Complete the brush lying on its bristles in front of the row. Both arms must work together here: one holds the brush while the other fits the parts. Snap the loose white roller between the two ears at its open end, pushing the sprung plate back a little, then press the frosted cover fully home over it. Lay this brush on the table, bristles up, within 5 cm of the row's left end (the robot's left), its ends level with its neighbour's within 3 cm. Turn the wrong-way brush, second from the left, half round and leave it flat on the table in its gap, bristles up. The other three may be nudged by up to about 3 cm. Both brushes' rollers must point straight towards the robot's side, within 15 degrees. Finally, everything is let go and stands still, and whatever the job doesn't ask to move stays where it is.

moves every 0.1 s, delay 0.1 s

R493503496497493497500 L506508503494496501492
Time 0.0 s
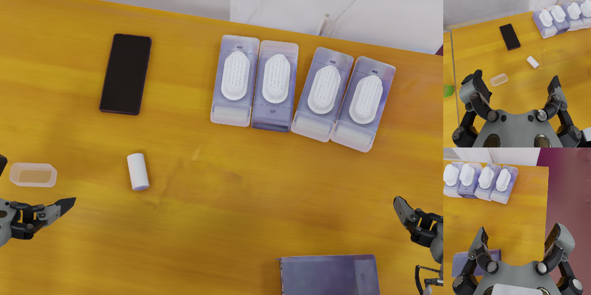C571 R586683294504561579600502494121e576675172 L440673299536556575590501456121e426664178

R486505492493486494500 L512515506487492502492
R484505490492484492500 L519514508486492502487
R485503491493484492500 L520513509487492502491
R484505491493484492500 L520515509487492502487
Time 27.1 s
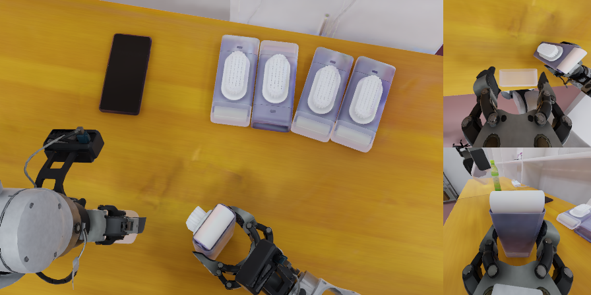C571 R500694282420500560560502580082e608657205 L469675282521596517598480493082e385597238

L527483501486490497490
L521488504488488499490
L521492504489487498490
L519495501489487499490
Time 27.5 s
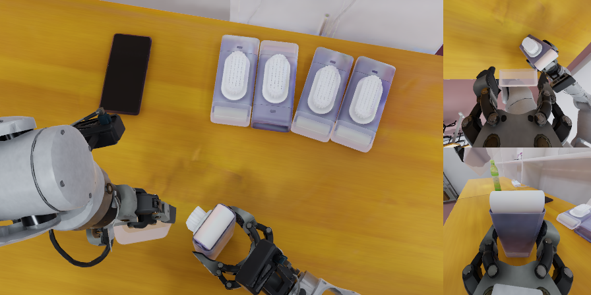C571 R500694282420500560560502580082e608657205 L481669281526597498595475516082e394587250

L518497501490486499490e520483514
L518498501490485499490
L517499501489485499490
L518500500489486499490
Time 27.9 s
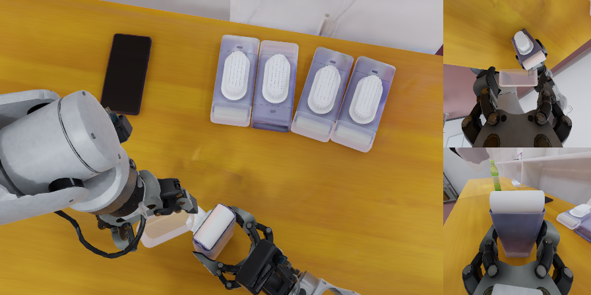C571 R500694282420500560560502580082e608657205 L488668281530595489590476538082e401582255

L519500499489486499490e519487510
L519499499489485498490e520482508
L516499501490485499490
L516500501490486500490
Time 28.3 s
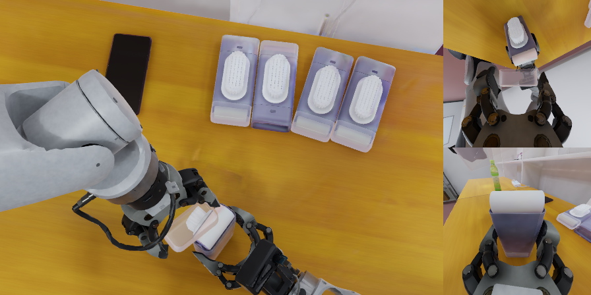C571 R500694282420500560560502580082e608657205 L497668280537590479576483562082e408579259

L516500500491487499490
L510500500494492499490e514487503
L505505500496495500490e514488503
L503507502498496501490
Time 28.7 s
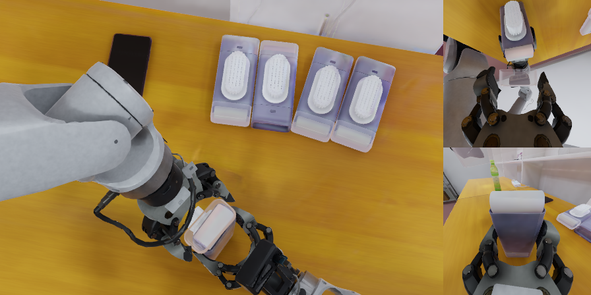C571 R500694282420500560560502580082e608657205 L502668280542587475567488573082e413576261

L503507500498497501490
L503506500498497500490
L502506500498497500490
L502506500498498500490e509494502
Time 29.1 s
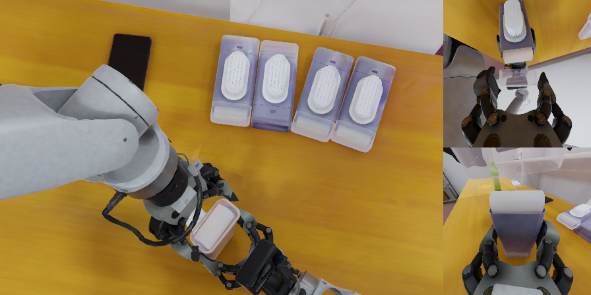C571 R500694282420500560560502580082e608657205 L503671280543587475564491576082e415575263

L502506500498498500490e511492502
L501505501
L501502501
hold
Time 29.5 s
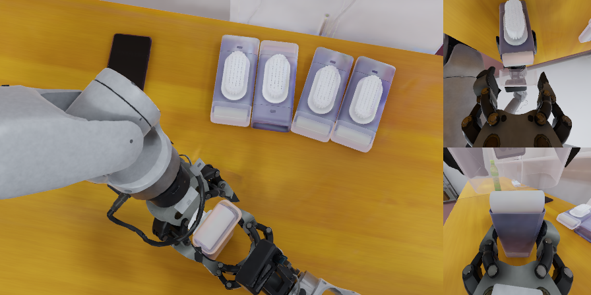C571 R500694282420500560560502580082e608657205 L504673280544586474562492578082e418574263

hold
hold
L499505500
L497511501499500499490
L497515500
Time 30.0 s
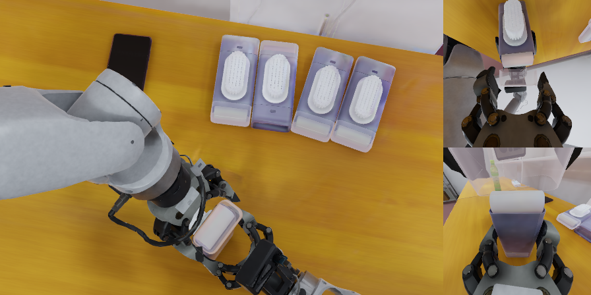C571 R500694282420500560560502580082e608657205 L504675280544586473562492578082e419575264

L498516501
L500512499e508501503
L500508499e508498502
L499504501
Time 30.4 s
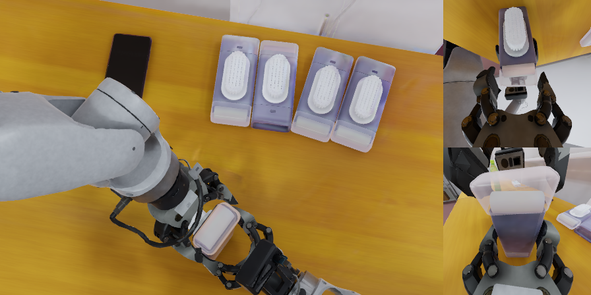C571 R500694282420500560560502580082e608657205 L504679281545585473562492578082e420577265

L499501502
L498501504
L498501505
L499501503497500499490e505499502
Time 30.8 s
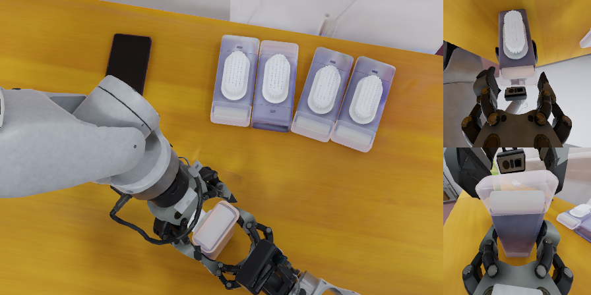C571 R500694282420500560560502580082e608657205 L503680281545585473562493578082e421577266

L499502503495500498490e506501503
L499504503494499497490
L499505503494499497490
L499505502495499498490
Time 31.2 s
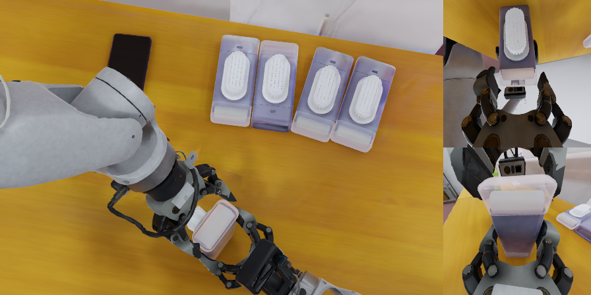C571 R500694282420500560560502580082e608657205 L503681282548581466562496579082e422578267

L500505501496500498490
L500506500497500498490e509500503
L500507500497500499490e511498503
L500506500
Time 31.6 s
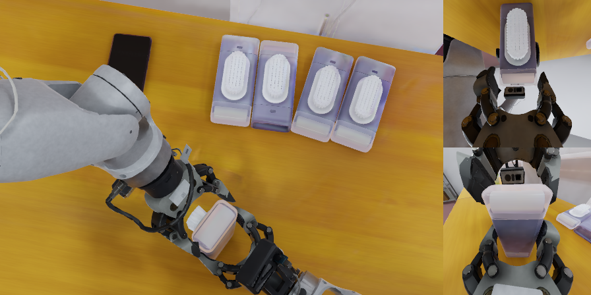C571 R500694283420500560560502580082e608657205 L503683282551577461561500579082e424581268

L500504500
L499504499
L499504499
L499504499
L499504499
L499504499
L499504499
L499504499
L499504499
L499504499
L499504499
L499504499
L499504499
L499502499
L499500499
L499500499500500500521
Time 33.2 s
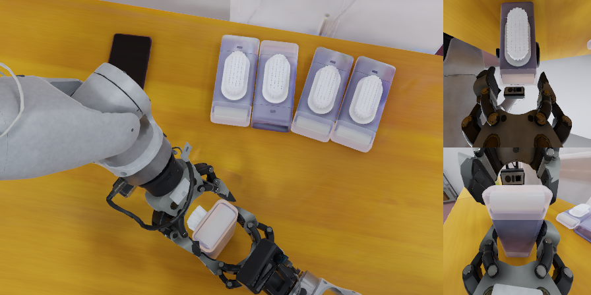C571 R500694283420500560560502580082e608657205 L503683282551577461561500579082e425581268

L499500499500500500521
L499501499500500500518
hold
hold
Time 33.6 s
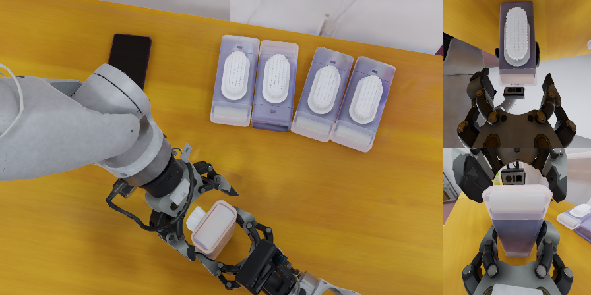C571 R500694282420500560560501580082e608657205 L503683282551577461561500579101e425581268

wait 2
L489505509
L478510519
L480510518e502503502
L488515511500499500478e509504504
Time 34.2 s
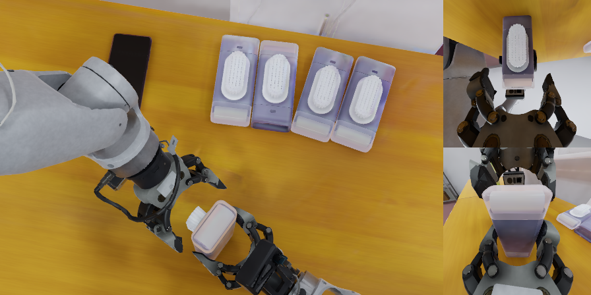C571 R500694282420500560560502580082e608657205 L497686286551576461561500579101e424583269

L491520508500500501478
L495523504500500501464
L501522499500500500475
L503513497499500500460
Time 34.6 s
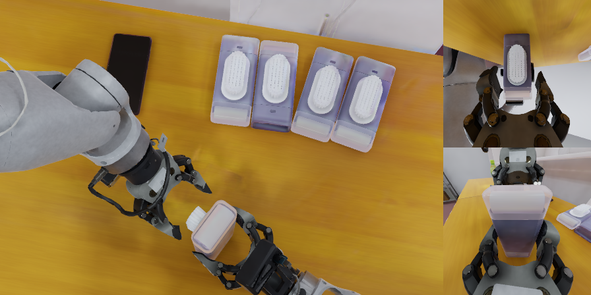C571 R500694282420500560560502580082e608657205 L495694288551577461561500579061e426586270

L502504499499500500460
L502499501500500499460
L502498501500500499465
L502498501500500499465
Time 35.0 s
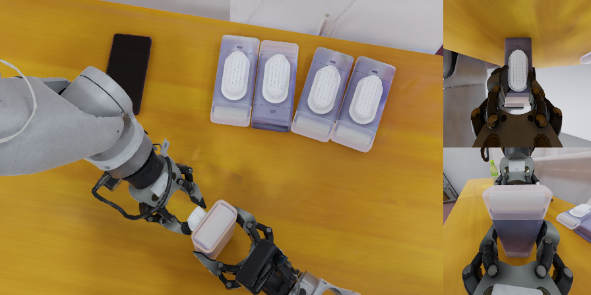C571 R500694282420500560560502580082e608657205 L495696287551577460561500579035e427588271

L502498501500500500465
R500500500500500500531 L502499501
R500500500500500500531 L502499501
R500500500500500500526
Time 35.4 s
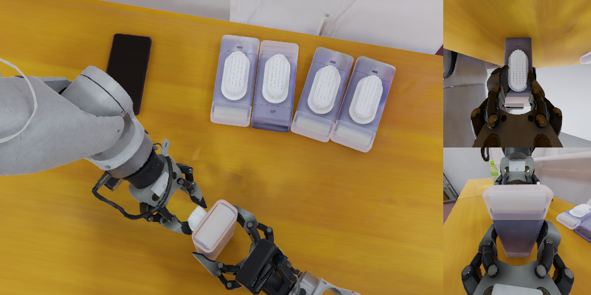C571 R500694282420500560560502580095e608657205 L495695288551577460561500579035e427588271

R500500500500500500507
hold
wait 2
R512500491 L492492509502501501490
R524500482 L485484517504502501490
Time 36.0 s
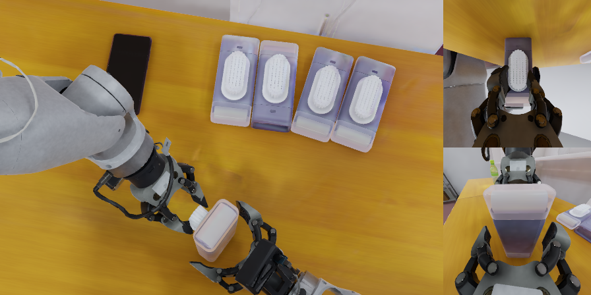C571 R501693281420500560559502580112e610656203 L495694288550577460562500578035e427587271

R532504477 L482480523505502501490
R523504484 L488487515503501501490e502487498
R525503499496505498500 L495491518509504503490e510484499
R531501511493510497500 L498493522514508506490
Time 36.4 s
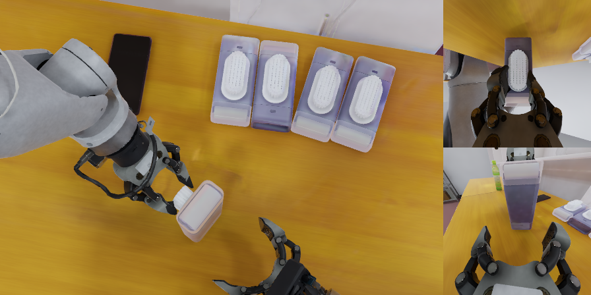C571 R511694276421502561561503579112e616652199 L489689296546581465565495576035e427582269

R526501524491513496490 L501491523515509506490
R515501532491513496490 L501492521514508506490
R506497529494509498494 L501494516511506504490
R505495530494509498493e492507505 L501494515511506504490
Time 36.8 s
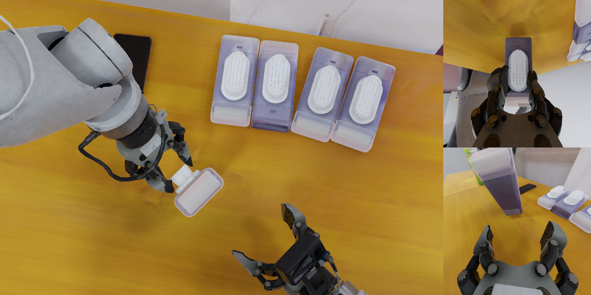C571 R518695286432514572573508568103e617651198 L489686304537590476573488568035e431576269

R507498534492512497494e489509507 L500494517512507505490
R505497529494511498500 L501494515510506504490
R504497529494510498494 L501495516510506504490
R507498534492511497494 L501495518512507505490
